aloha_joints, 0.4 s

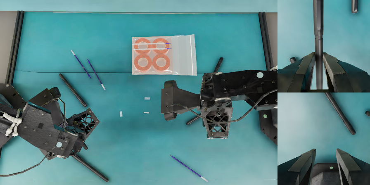R joints 3 -5 23 0 82 2, -15 -183 149, 1 -19 -98, 100 1 1, 26. L joints -19 3 28 13 76 -152, -54 193 93, 29 20 -94, 62 -79 3, 8. Camera -167 7 801, 30 0 -95, 1 -100 0
[-0.331, 0.048, 0.493, 0.220, 1.320, -2.655, 0.14, 0.058, -0.080, 0.407, 0.008, 1.428, 0.029, 0.42]

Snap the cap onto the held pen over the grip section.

[-0.222, 0.014, 0.723, 0.033, 1.000, -3.007, 0.00, 0.058, -0.080, 0.407, 0.008, 1.428, 0.029, 0.43]
